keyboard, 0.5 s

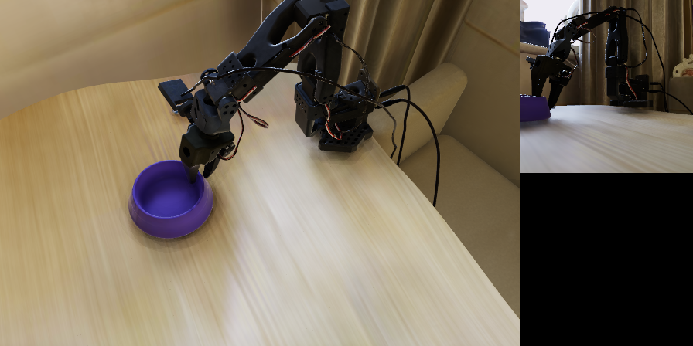R -86 530 348, -27 95 -14, -72 -30 -63, 20. Camera 553, 0 83 55, 100 0 0

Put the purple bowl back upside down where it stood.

> a12 r34 s40 i5 q41 j27 x20
